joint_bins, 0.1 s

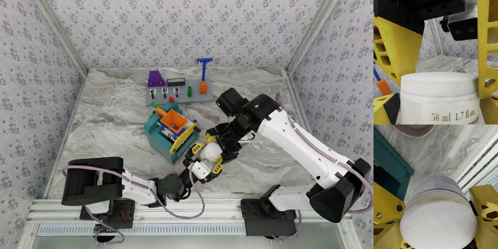R joints 38 78 75 -77 -25 105, 159 -93 213, -13 43 -89, -91 -40 -6, 61. L joints -84 99 28 75 -39 16, 154 -81 189, 72 -69 5, -67 -71 -24, 73. Camera -112 -3 855, 50 1 -86, 0 -100 -1

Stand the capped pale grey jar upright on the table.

128 128 128 128 128 128 53 128 127 128 125 128 127 246
